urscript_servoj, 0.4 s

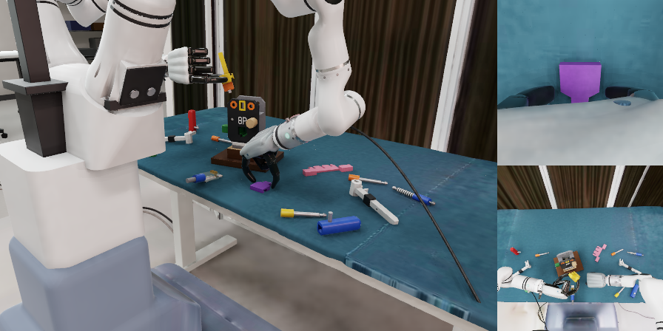R joints 72 -95 -37 -58 -98 70 -9, 347 -100 14, 0 0 -100, -4 100 0, 52, tips -13 91 129, -26 132 150, -24 69 86, -40 74 73, -55 78 62. L joints -57 -86 -8 -55 147 93 52, 329 9 254, 66 -71 -23, -71 -69 11, 39, tips -12 93 123, 3 128 151, 10 72 83, 28 75 80, 45 79 71. Camera -314 -648 377, 70 63 -35, 67 -74 0
servoj([1.2563, -1.6507, -0.6379, -1.0126, -1.7027, 1.2215, -0.1509]) # right
rq_move(130) # right
set_thumb([-0.013, 0.091, 0.129]) # right
set_index([-0.026, 0.132, 0.150]) # right
set_middle([-0.024, 0.069, 0.086]) # right
set_ring([-0.040, 0.074, 0.073]) # right
set_little([-0.055, 0.078, 0.062]) # right
servoj([-0.9944, -1.5071, -0.1392, -0.9519, 2.5642, 1.6222, 0.9149]) # left
rq_move(162) # left
set_thumb([-0.012, 0.093, 0.123]) # left
set_index([0.003, 0.128, 0.151]) # left
set_middle([0.010, 0.072, 0.083]) # left
set_ring([0.028, 0.075, 0.080]) # left
set_little([0.045, 0.079, 0.071]) # left

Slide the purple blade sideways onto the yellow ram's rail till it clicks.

servoj([1.2390, -1.6744, -0.6404, -0.9774, -1.7056, 1.2244, -0.1437]) # right
rq_move(246) # right
set_thumb([-0.011, 0.095, 0.124]) # right
set_index([-0.026, 0.125, 0.149]) # right
rq_move(255) # left
set_thumb([-0.012, 0.092, 0.124]) # left
